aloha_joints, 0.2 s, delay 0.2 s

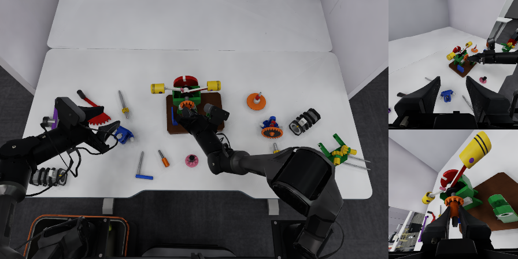R joints 52 115 -48 33 -44 31, 370 14 114, 83 43 -36, 5 -70 -71, 18. L joints 21 65 -33 -74 53 104, 286 226 236, 66 -58 -48, -66 -75 0, 57. Camera -1 3 849, 39 -1 -92, 1 -100 2
[0.374, 1.131, -0.571, -1.289, 0.924, 1.819, 0.57, 0.907, 2.001, -0.845, 0.584, -0.773, 0.549, 0.18]

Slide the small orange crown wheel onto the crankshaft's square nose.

[0.374, 1.131, -0.571, -1.289, 0.924, 1.819, 0.58, 0.883, 2.016, -0.881, 0.566, -0.750, 0.548, 0.00]
